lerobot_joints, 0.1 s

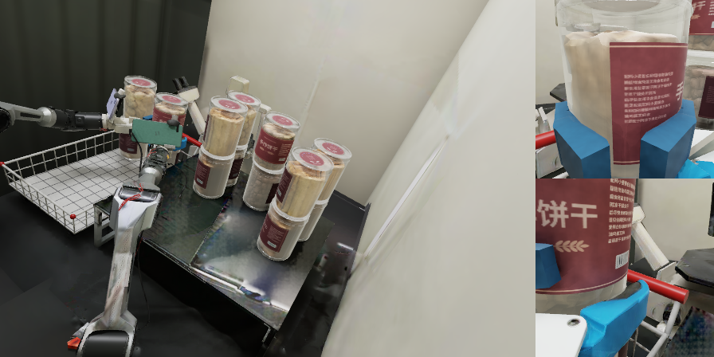R joints 35 130 -105 7 -20 132, 625 122 224, 83 55 -9, 56 -83 -1, 108. L joints 9 115 -86 66 -54 79, 613 129 277, 74 -66 9, -67 -74 5, 112. Camera -252 -529 800, 84 21 -51, 39 -87 29
{"right_j1.pos": 35.0, "right_j2.pos": 129.6, "right_j3.pos": -104.7, "right_j4.pos": 7.2, "right_j5.pos": -20.0, "right_j6.pos": 131.8, "right_grip.pos": 90, "left_j1.pos": 9.5, "left_j2.pos": 114.6, "left_j3.pos": -86.0, "left_j4.pos": 66.1, "left_j5.pos": -54.3, "left_j6.pos": 79.1, "left_grip.pos": 93}

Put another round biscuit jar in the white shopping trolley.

{"right_j1.pos": 34.4, "right_j2.pos": 130.0, "right_j3.pos": -102.3, "right_j4.pos": 4.3, "right_j5.pos": -25.8, "right_j6.pos": 134.3, "right_grip.pos": 71, "left_j1.pos": 9.3, "left_j2.pos": 114.3, "left_j3.pos": -84.5, "left_j4.pos": 63.4, "left_j5.pos": -55.6, "left_j6.pos": 84.3, "left_grip.pos": 71}
